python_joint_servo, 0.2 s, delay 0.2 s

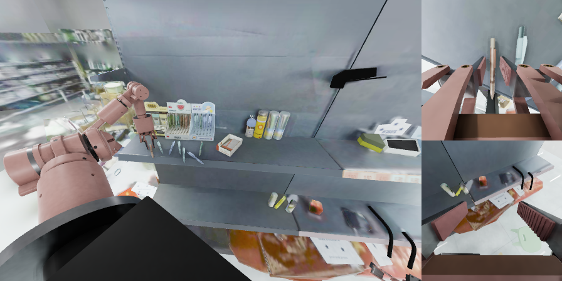R joints -102 85 115 -97 32 45 -16, 566 -443 -215, 72 3 -69, 1 -100 -3, 81. L joints -93 -36 64 -101 -64 119 -72, 392 694 20, -1 2 -100, 87 -49 -2, 25. Torso joints 379. Base. Head 34 34. Camera 48 29 529, 67 46 -58, 57 -82 0
right.servo_j([-1.783, 1.479, 2.011, -1.687, 0.559, 0.784, -0.287])
right.gripper.move(0.081)
left.servo_j([-1.620, -0.626, 1.125, -1.756, -1.109, 2.073, -1.260])
left.gripper.move(0.025)
torso.move(0.379)
base.move(0.000, 0.000, 0.000)
head.move(0.599, 0.599)

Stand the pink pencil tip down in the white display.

left.servo_j([-1.614, -0.632, 1.127, -1.756, -1.103, 2.065, -1.257])
left.gripper.move(0.024)
